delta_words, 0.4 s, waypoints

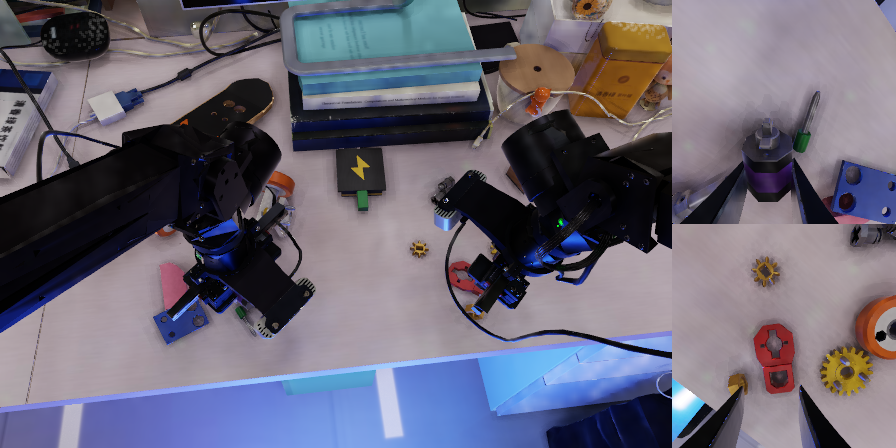R 181 551 250, -17 97 15, 65 0 76, 36. L -115 584 245, 2 100 -1, -66 1 -75, 29. Camera 605, 0 87 49, 100 0 0

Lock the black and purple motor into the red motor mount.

R right 12 up 3 near 7 tipaway 2 ccw 5 tipleft 2 open 1 L close 29
